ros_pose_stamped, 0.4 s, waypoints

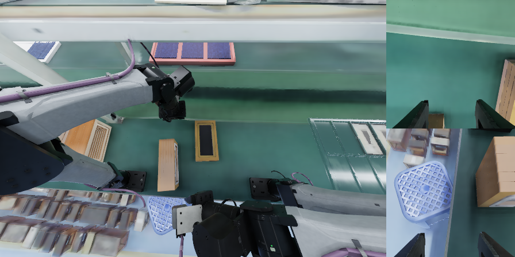R -64 28 136, -9 65 -76, 99 13 0, 40. L 278 108 123, 13 0 -99, 11 -99 1, 35. Camera 57 9 568, 35 4 -94, 5 -100 -2
right_pose: {position: {x: -0.0642, y: 0.0276, z: 0.1361}, orientation: {x: -0.618, y: -0.704, z: -0.230, w: 0.264}}
right_gripper: {position: 0.0399}
left_pose: {position: {x: 0.2782, y: 0.1084, z: 0.1227}, orientation: {x: 0.996, y: 0.056, z: 0.064, w: 0.001}}
left_gripper: {position: 0.0352}

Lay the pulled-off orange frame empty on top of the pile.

right_pose: {position: {x: -0.0642, y: 0.0274, z: 0.1358}, orientation: {x: -0.618, y: -0.705, z: -0.229, w: 0.263}}
right_gripper: {position: 0.0395}
left_pose: {position: {x: 0.2779, y: 0.1387, z: 0.1294}, orientation: {x: 0.997, y: 0.032, z: 0.064, w: 0.000}}
left_gripper: {position: 0.0362}
